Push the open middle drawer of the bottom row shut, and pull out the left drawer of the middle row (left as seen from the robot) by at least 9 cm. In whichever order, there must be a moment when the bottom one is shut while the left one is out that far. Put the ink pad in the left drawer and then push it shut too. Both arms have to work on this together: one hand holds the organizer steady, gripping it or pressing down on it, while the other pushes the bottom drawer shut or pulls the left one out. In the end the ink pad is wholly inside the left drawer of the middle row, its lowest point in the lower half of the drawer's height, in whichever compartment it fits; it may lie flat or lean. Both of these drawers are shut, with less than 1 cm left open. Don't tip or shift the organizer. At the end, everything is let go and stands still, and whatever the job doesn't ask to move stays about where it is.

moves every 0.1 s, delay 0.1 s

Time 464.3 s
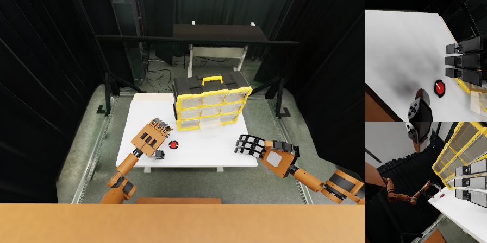C554 R589666336421439491561421497103e661609228 L473702354492600505479493597078e438627244 E500554

R471508505470519522500 L509503503498496495500
R471508505470519522500 L502500501
R469511506472517520500 Le489507493
R469515507473515517500 Le485509492
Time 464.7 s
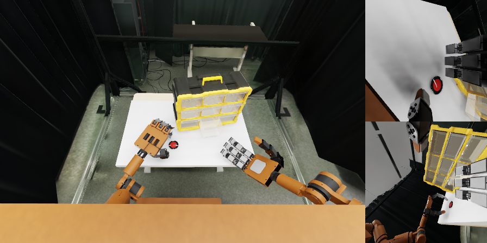C554 R577668340449424540584446505103e657613228 L477702355499600502472498596078e438626245 E500554

R472517510478511511500
R476520511483507506500e460529502
R482517510490503502500 L499502500
R489514508494500499500 Le485508494
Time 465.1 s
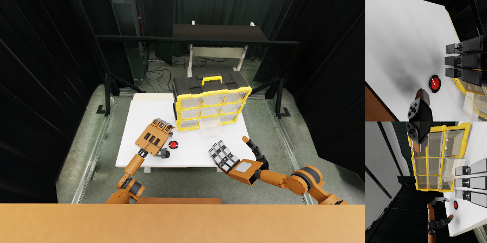C554 R566674345467433567592461506103e642625228 L477702356499600503473497596078e435628244 E500554

R494508504 Le486507494
R498504501e491505495
R500503499e493504493
R500503498
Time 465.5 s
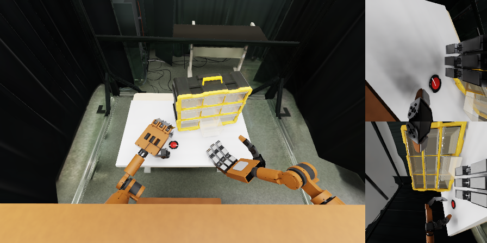C554 R565676347466436569591459507103e638628229 L478702355499600502473498596078e433629243 E500554

R499503498
R499503499
R500502499
hold
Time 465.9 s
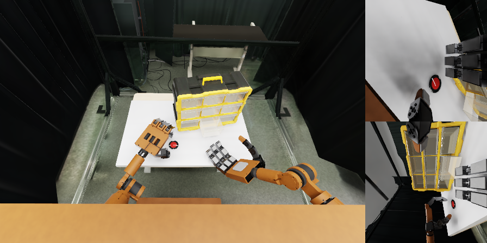C554 R565676347466436569591460507103e637628229 L478702355500600502472498596078e432629243 E500554

hold
hold
L504502503500499500500
L508504506500498501500
L510509508499498500500
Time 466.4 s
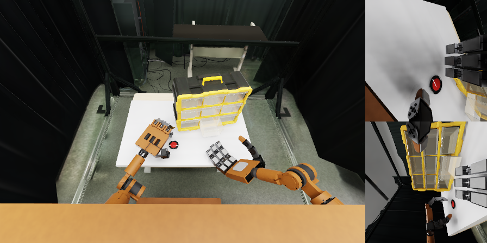C554 R565676347466436569591460507103e637628229 L478703356498600502472497596078e432629244 E500554

L511513510500498500500e497498523
L507511507e493500519
L502507503
L500505501
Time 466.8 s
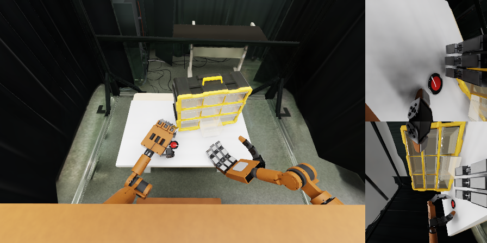C554 R565676346466436569591460507103e637628229 L482708358498600501469498595078e433628251 E500554

hold
hold
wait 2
L498500502500499499500
L496500504
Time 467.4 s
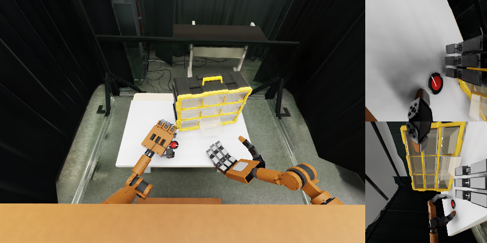C554 R565676347466436569591460507103e637628229 L483708359498600502470498595078e432628253 E500554

L498501503
L499503501
L500503500500500500493
L500503500500500500493e492503501
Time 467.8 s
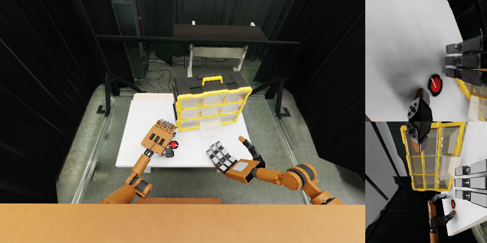C554 R565676346466436569591460507103e637628229 L482708359499600502469498595073e432628255 E500554

L500503500499500500495e492503501
L498503501500500500494
L499502500500500500487
L499501500500500501487
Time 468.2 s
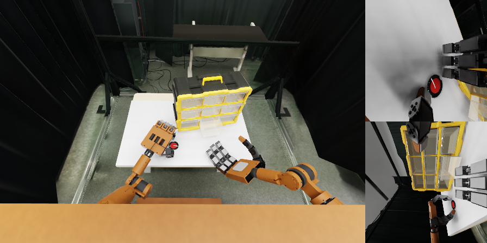C554 R565676346466436569591460507103e637628229 L482709360500600502469498595056e430628256 E500554

hold
hold
hold
hold
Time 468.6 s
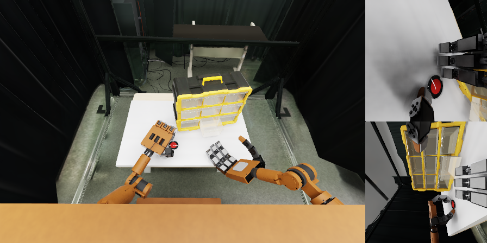C554 R565676346466436569591460507103e637628229 L482709360499600502469498595051e430628254 E500554

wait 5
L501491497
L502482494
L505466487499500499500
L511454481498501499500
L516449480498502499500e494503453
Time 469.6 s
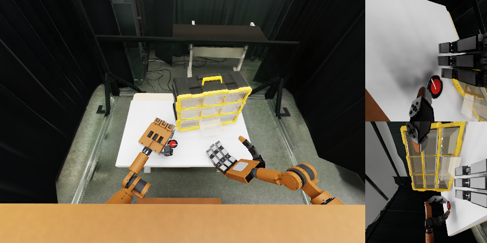C554 R565676347466436569591460507103e637628229 L482698357499600501469499595051e430630242 E500554

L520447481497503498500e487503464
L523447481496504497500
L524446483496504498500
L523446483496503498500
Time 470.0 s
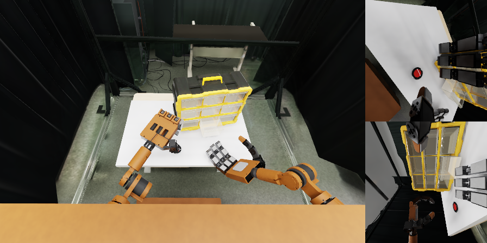C554 R565676347466436569591460507103e637628229 L492674349504600496474505596051e427631227 E500554

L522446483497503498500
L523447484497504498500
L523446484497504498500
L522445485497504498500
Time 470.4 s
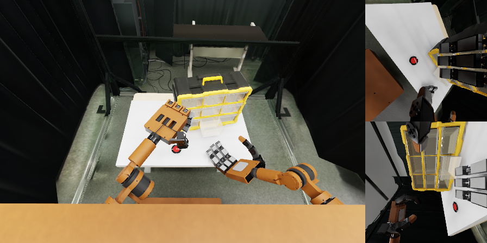C554 R565676347466436569591460507103e637628229 L502651341508599489479512597051e418633229 E500554

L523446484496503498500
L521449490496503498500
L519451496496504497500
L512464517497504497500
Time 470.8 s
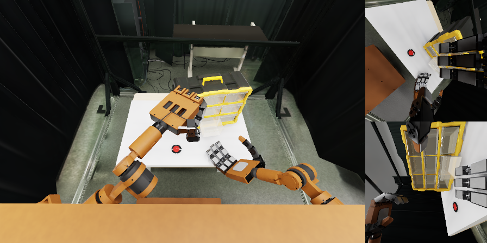C554 R565676346466436569591460507103e637628229 L512629335510598482485519597051e410634249 E500554

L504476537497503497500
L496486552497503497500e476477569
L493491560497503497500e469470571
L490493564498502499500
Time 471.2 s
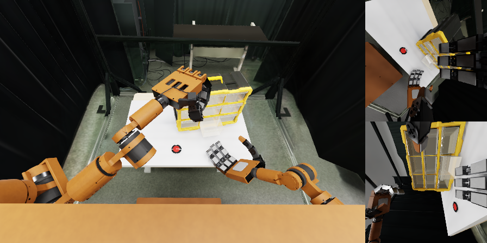C554 R565676346466436569591460507103e637628229 L514619351514596476492525596051e406625274 E500554

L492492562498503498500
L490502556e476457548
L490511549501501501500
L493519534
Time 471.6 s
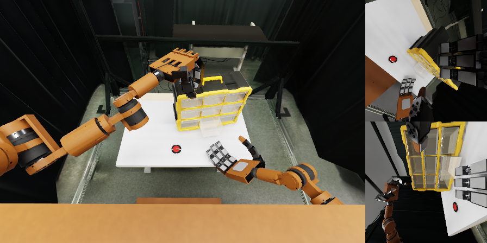C554 R565676346466436569591460507103e637628229 L510617378516595474495527596051e396610296 E500554

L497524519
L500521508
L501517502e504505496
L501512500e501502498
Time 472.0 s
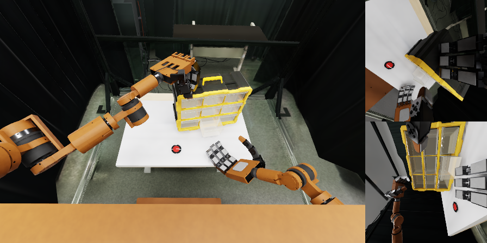C554 R565676346466436569591460507103e637628229 L508627385516595473495528596050e399610296 E500554

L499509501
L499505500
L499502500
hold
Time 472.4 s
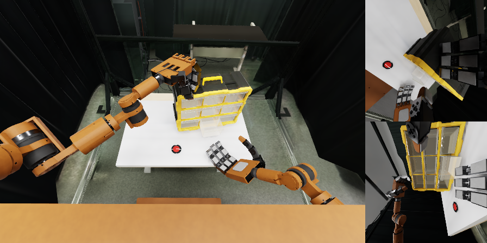C554 R565676346466436569591460507103e637628229 L509628385516595474495527596050e400610296 E500554

hold
L501494498
L501488496
L500483487500500500527
L500480477500500500527
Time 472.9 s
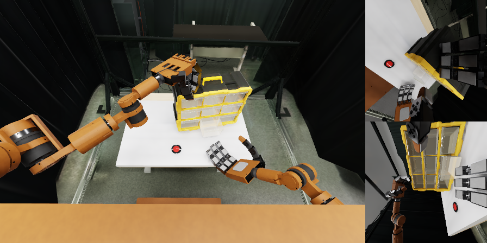C554 R565676346466436569591460507103e637628229 L509627383516595473495528596061e397609297 E500554

L499483463501500500506e471490506
L499487452501499501500e472494502
L496498449503498503500
L497505445
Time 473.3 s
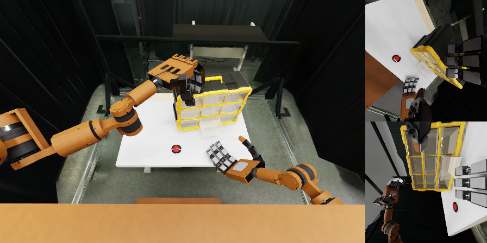C554 R565676346466436569591460507103e637628229 L509619366516596475494526596077e387607297 E500554

L494520453502498502500
L491530461503497503500
L488543470504496503500
L487552478505496504500
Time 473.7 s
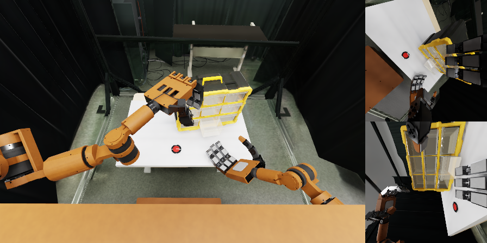C554 R565676346466436569591460507103e637628229 L506628347514597480490522597077e383617285 E500554

L485558483505496505500e502535440
L483558486505495504500e503530440
L482560491505495505500
L480559499507495507500
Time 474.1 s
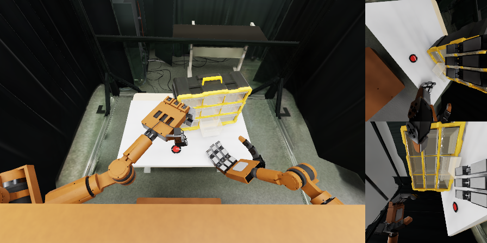C554 R565676347466436569591460507103e637628229 L500653340510599486482515597077e383630264 E500554

L478558507508494507500
L477555512508494506500e502501499
L480553513507495505500e508502501
L483552513506496505500
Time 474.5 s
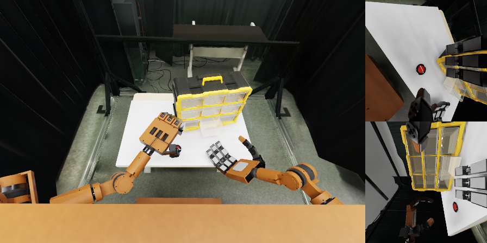C554 R565676347466436569591460507103e637628229 L489678344503600497472504596077e382631261 E500554

L489543512504498504500
L493535511503499502500
L497522508
L499514504
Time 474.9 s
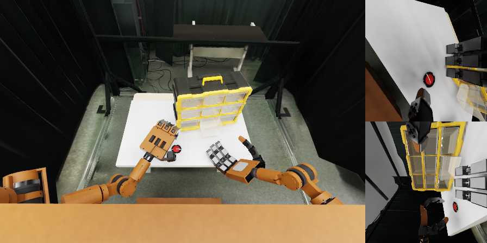C554 R565676346466436569591460507103e637628229 L485696348498600501469498595077e388631264 E500554

L499507502
hold
hold
hold
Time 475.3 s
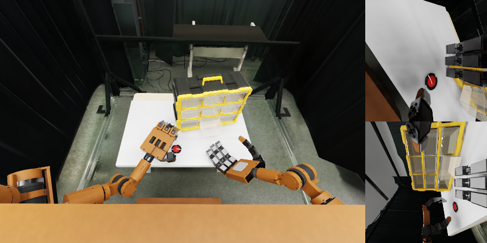C554 R565676346466436569591460507103e637628229 L484698349498600502469498595077e391630265 E500554

L502505503
L503509506
L504516508500499501500
L505521509
L503516505
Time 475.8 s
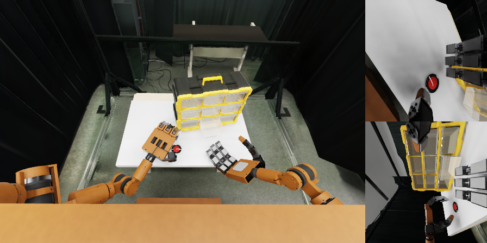C554 R565676346466436569591460507103e637628229 L486704351498600501468498595077e396630267 E500554

L501510502
L501505501
hold
hold
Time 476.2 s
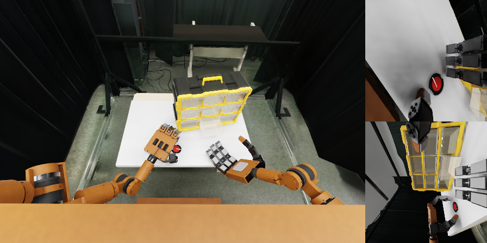C554 R565676346466436569591460507103e637628229 L486708352497600501469498595077e402629269 E500554

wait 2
L499501501
L499503503
L499503502500500500494
L500503500501500500494
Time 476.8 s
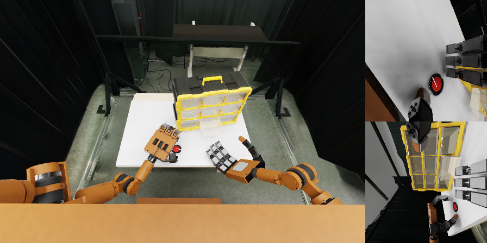C554 R565676346466436569591460507103e637628229 L487709352498600501469498595073e403629269 E500554

L500503500501500500495
L500503500500501501493
L499502500499500501487
L499501501500500500487
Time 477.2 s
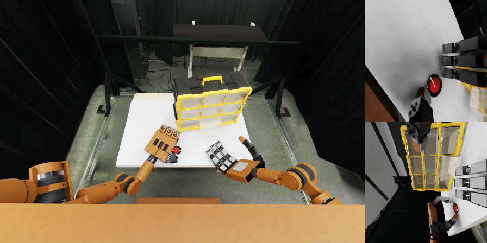C554 R565676346466436569591460507103e637628229 L487709352498600502469497595056e405628270 E500554

hold
hold
hold
hold
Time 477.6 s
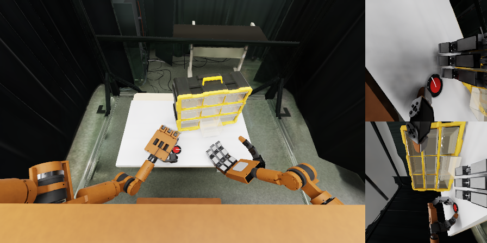C554 R565676346466436569591460507103e637628229 L487709352498600502469497595050e405628270 E500554

hold
hold
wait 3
L500498500
L500496500
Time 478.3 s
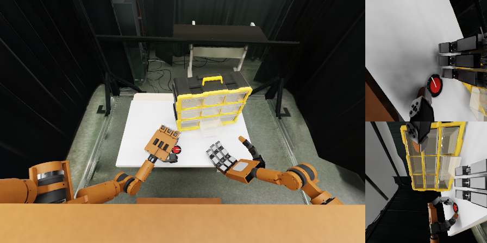C554 R565676346466436569591460507103e637628229 L487709352498600502469497595050e404628270 E500554

L501492499
L500491499
L500495500
hold
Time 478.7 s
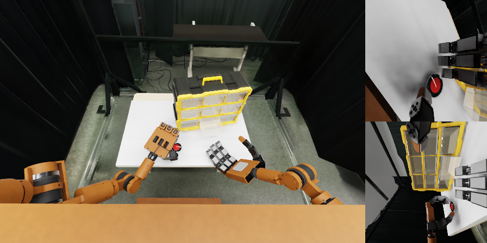C554 R565676346466436569591460507103e637628229 L487704354499600503469496595050e401629270 E500554

hold
hold
L500490499
L500480497
L504464495499501499500
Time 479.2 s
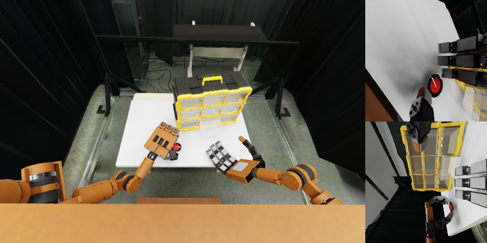C554 R565676346466436569591460507103e637628229 L487701353498600503469496595050e397629269 E500554

L508450494498501499500
L514443494496502497500
L518442495495503496500
L520442496495504496500
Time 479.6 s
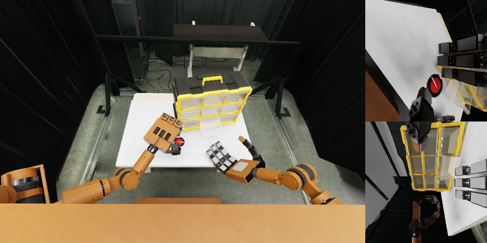C554 R565676346466436569591460507103e637628229 L492680351500600500472500596050e388630265 E500554

L521441496494504495500
L521441496494504495500e527513471
L519448496494504496500e543514461
L516467493496503496500
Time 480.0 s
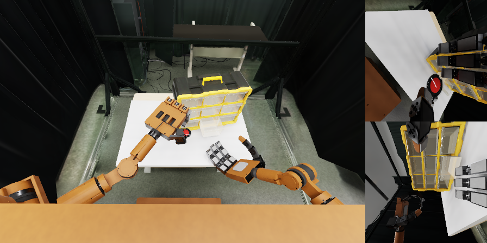C554 R565676347466436569591460507103e637628229 L499655350502600494477506597050e392633258 E500554

L516464496496502494500
L511472498497502497500
L517464495494504495500
L518448501495504496500
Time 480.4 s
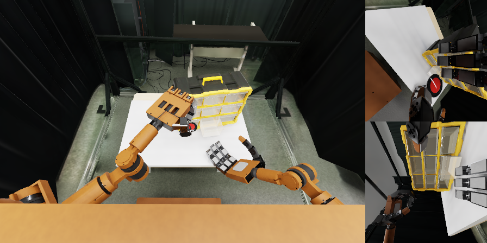C554 R565676347466436569591460508103e637628229 L505641349507599488481514597050e399633259 E500554

L519444503495504495500
L512457521495504496500
L506469536495504497500
L500480550495504497500
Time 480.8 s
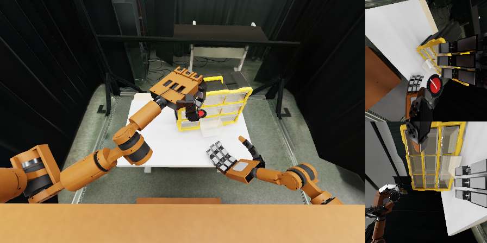C554 R565676346466436569591460507103e637628229 L512621354512597479489522597050e398622281 E500554

L496487559496504496500
L494499555497503497500
L494509547498503498500e498475523
L496517532e502488511
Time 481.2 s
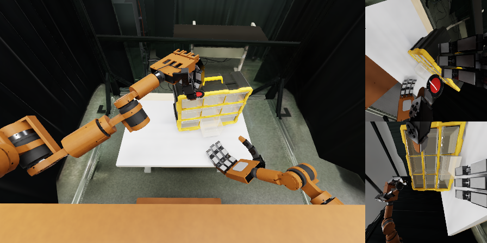C554 R565676346466436569591460507103e637628229 L510618377515595473494528596050e397610296 E500554

L496524521
L498522510
L500518502
L501512500
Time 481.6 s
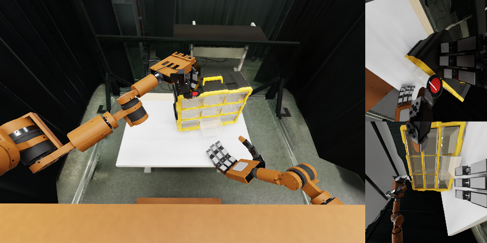C554 R565676346466436569591460507103e637628229 L508627386514595474495527596050e398609297 E500554

L501508499
L500504500
Le497498502
hold
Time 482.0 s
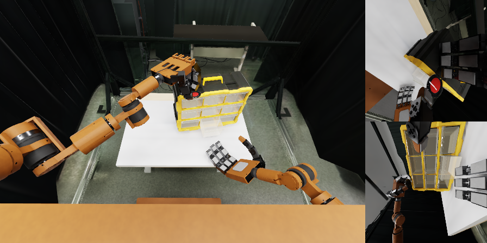C554 R565676347466436569591460507103e637628229 L509628386516595474495527596050e400610296 E500554

hold
hold
hold
hold
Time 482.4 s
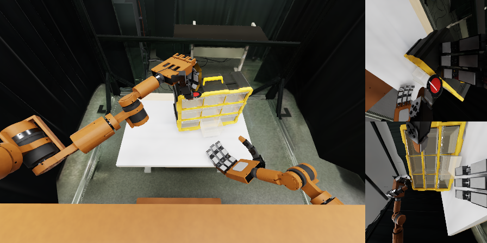C554 R565676346466436569591460507103e637628229 L509628386515595474495527596050e400610296 E500554

hold
R502500505500499501500
R504499509
R505498518501499500500e489506505
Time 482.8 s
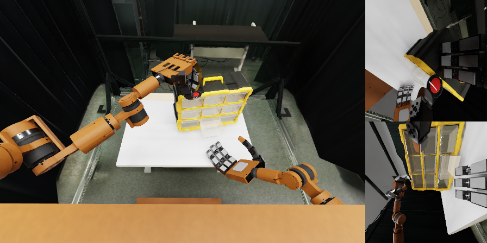C554 R565677347466437570591460509103e637628230 L509628386515595474495527596050e400610296 E500554

R505499525501498500500e484509509
R500501528
R495500530
R494499530
